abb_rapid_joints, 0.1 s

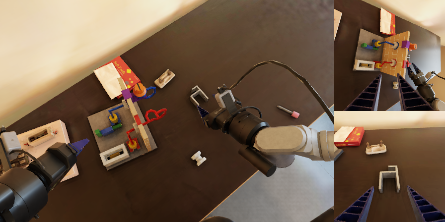R joints 86 -119 -64 -139 8 38 20, 432 -269 49, 85 20 -50, 23 -97 0, 67. L joints -86 96 -42 -126 108 60 6, 381 114 252, 52 -49 -70, 17 -74 65, 33. Camera 191 -20 810, 32 -14 -94, -39 -92 0
T_ROB_R: MoveAbsJ [85.7,-118.6,-63.7,-139.3,7.7,38.4,20.5], vmax, fine, tool0;
T_ROB_R: g_MoveTo 67.2;
T_ROB_L: MoveAbsJ [-85.7,95.7,-42.2,-125.8,108.0,60.1,6.0], vmax, fine, tool0;
T_ROB_L: g_MoveTo 33.5;

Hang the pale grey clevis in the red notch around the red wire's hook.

T_ROB_R: MoveAbsJ [85.9,-118.7,-63.7,-139.5,7.9,38.6,20.6], vmax, fine, tool0;
T_ROB_R: g_MoveTo 67.9;
T_ROB_L: g_MoveTo 34.1;
